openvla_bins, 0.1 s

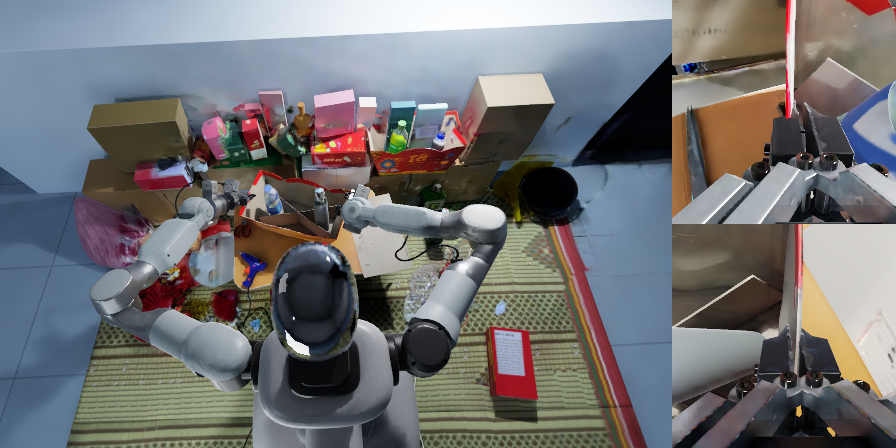R 30 -41 1362, -12 -3 99, 93 36 12, 3. L -322 -112 1407, 42 -24 87, 91 11 -41, 3. Camera 1599, -2 -46 -89

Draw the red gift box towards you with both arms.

127 135 124 128 128 128 0 127 136 124 128 128 128 0
